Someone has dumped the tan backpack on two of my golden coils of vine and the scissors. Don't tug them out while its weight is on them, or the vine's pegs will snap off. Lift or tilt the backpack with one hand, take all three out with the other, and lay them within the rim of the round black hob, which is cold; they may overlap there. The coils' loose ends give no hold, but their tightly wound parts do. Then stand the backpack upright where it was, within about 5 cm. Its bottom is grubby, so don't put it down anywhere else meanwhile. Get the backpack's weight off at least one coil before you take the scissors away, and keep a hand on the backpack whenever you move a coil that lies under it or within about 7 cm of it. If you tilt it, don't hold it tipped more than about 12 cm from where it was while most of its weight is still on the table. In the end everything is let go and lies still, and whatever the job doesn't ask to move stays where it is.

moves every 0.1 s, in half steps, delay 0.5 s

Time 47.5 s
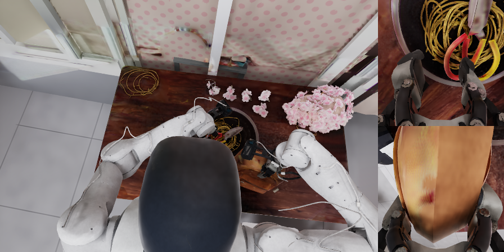C571 R574759298481598491544517588081e629689237 L528791347528593522558501418046e441726298

R433490530502492500490 L422498507500494500500
R455494521502494500490 L449496502
R455496521500494502490 L447496502500496500500
R444496527500494500490e470476563 L438494504500496498500e444486493
R431496530500492500490e460470573 L422496507500494500500e434484489
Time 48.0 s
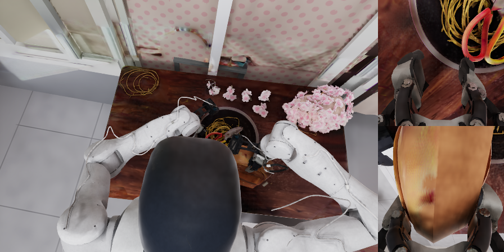C571 R561756303481598490539517591081e626688252 L514790348528593523561502421046e427726298

R457498521502494500490 L446496507
R457500521500494500490 L450496504500496500500
R446500525500494500490 L440496504500496498500
R432500528500492500490e447472564 L424496509500494500500
R453500520e462466542 L448496504
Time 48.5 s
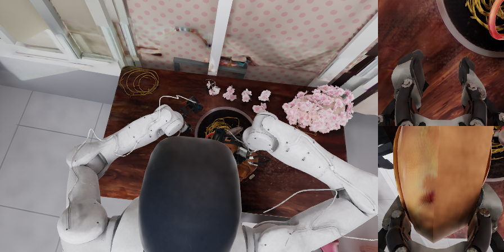C571 R545755310482598489533517593081e619685269 L496790350527593525565502424046e413725295

R457498521502496498490 L450494504502496498500
R448498527500494500490 L440494504502494498500
R433498530500492502490 L422496507500492500500
R453500522 L448496504
R453500518500494500490e451476532 L448496504500496500500
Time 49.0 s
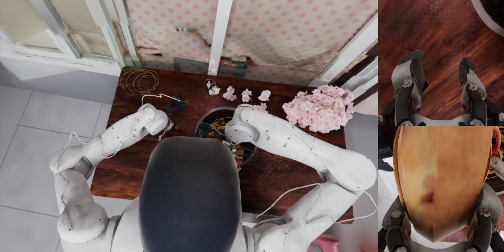C571 R532755315482598488527517595081e609680282 L481789351526593526568502426046e401722290

R444500524500494500490e440474537 L440494504500496498500
R435496531502492500490 L422494507502494500500
R456498523 L446496505
R453500520500496500490 L449496502500496500500
R442500524500494500490 L440494504500496498500
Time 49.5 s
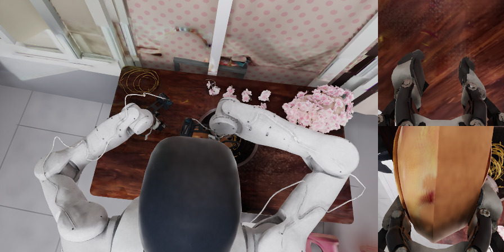C571 R521755320483598487524517596081e599678290 L469788352526593527571501429046e393720285

R430498528500492500490e426490527 L422494507500494500500
R453498520e446484517 L446498505
R458500523502494500490 L446498505500494500500
R448504527500494500490 L436496505500494500500
R434506527500494500490 L420494508500492500500e475486468
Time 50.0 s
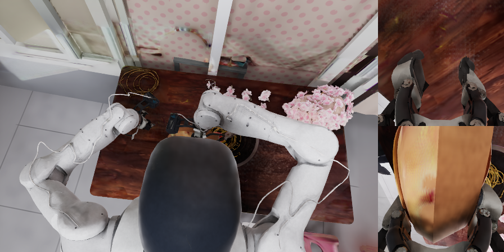C571 R507755326484598487519516597081e586675298 L454788353525592529573501432046e385716280

R453504518 L446496507e485494476
R455510519500494502490 L448498504502496500500
R447520523500492500490e432508506 L438496504502496500500
R436526525500494500490e417512504 L420494506500492500500
R457518519 L444496505
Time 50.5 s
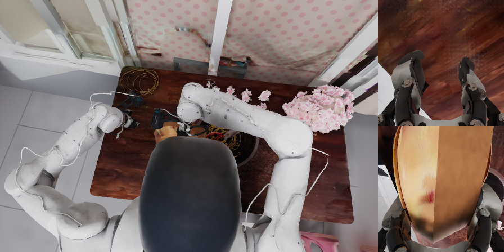C571 R494756332485598486513516598081e570674302 L438787354524592530576501435046e378711274

R463520520500496500490 L446496505500494500500
R457526521500494500490 L442496506
R453530518500494500490 L432496507500494502500
R462524516 L444496505
R480514510 L470496502
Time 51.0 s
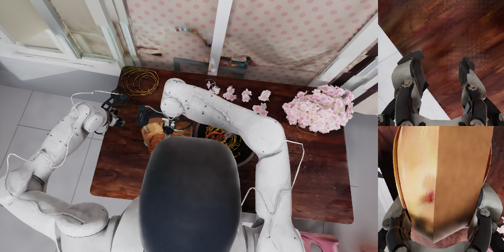C571 R480760338485598485508516598081e553678304 L422786356523592532579501439046e374707269

R491518506500498500490 L488496502
R497526505
R495528503
R494522501
R496518503
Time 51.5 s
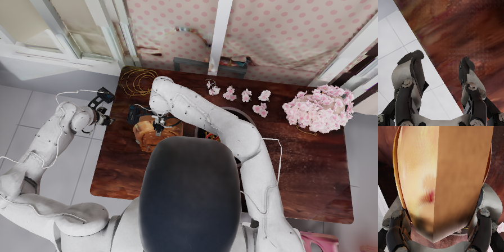C571 R471765341486598484503516599081e541684303 L411786357522592532581502441046e372704266

R498514502
R498512502
R498512500
R500512500
R502514500
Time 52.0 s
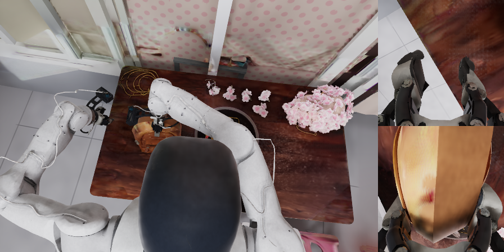C571 R469770342486598484502517599081e538687302 L410786357522592532581501441046e371703266

R504512501
R506510501
R508510500
R508510500
R508510500
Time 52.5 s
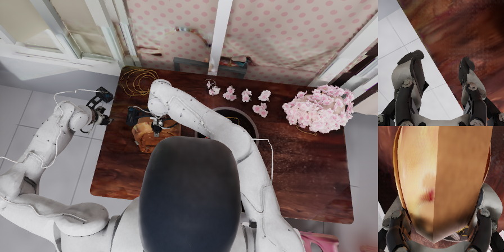C571 R468772342485598484503517599081e536689302 L410785357522592533581501441046e371703266

R508510500
R508510500
R508510500
R508508500
R508508500
R508508500
R508510500
R508510500
R508508500
R508508500
R508506500499500496540
R508504500499500496540
R511482502500500498534
R505452503500500502514
R509414513
